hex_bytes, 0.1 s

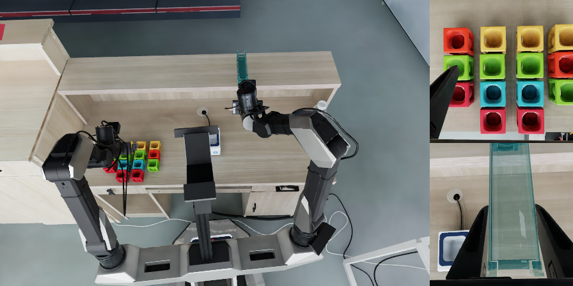R 96 782 634, 0 49 87, 100 2 -1, 40. L -403 949 542, -1 76 64, 100 0 0, 105. Camera 1108, -2 87 50, 100 2 0

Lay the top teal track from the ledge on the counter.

79C80581B7F77E67E8BCF800800800800800800006
